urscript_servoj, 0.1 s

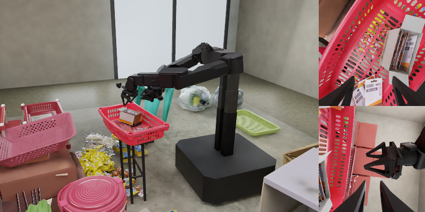R joints -49 40 80 -98 41 -8 30, 515 -73 193, 85 52 1, -8 12 99, 23. L joints 81 -4 -87 45 82 -5 -67, 629 -18 183, 21 -23 -95, -71 -70 1, 62. Camera 1013 1695 797, -31 -89 -34, -94 33 0
servoj([-0.8592, 0.6977, 1.3946, -1.7169, 0.7135, -0.1422, 0.5174]) # right
rq_move(196) # right
servoj([1.4055, -0.0758, -1.5104, 0.7846, 1.4262, -0.0879, -1.1706]) # left
rq_move(98) # left

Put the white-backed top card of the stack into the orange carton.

servoj([-0.8492, 0.6477, 1.3964, -1.6795, 0.7500, -0.1596, 0.5356]) # right
rq_move(195) # right
servoj([1.4245, -0.0480, -1.4920, 0.7600, 1.4395, -0.0901, -1.1716]) # left
rq_move(96) # left
